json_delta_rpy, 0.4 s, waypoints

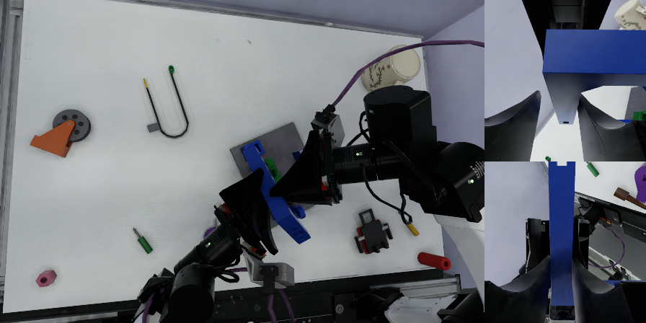R 299 31 267, -7 77 -64, -42 -61 -68, 20. L 315 53 250, 66 -71 25, -41 -61 -68, 38. Camera 297 199 700, 12 -23 -97, -2 -97 23

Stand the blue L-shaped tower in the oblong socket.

{"right": {"position": {"x": 1.2, "y": -0.2, "z": 0.7}, "rotation": {"roll": 0.2, "pitch": -0.7, "yaw": 0.2}, "grip": 0.00}, "left": {"position": {"x": 0.2, "y": 2.4, "z": -10.1}, "rotation": {"roll": 1.2, "pitch": 1.5, "yaw": 0.7}}}
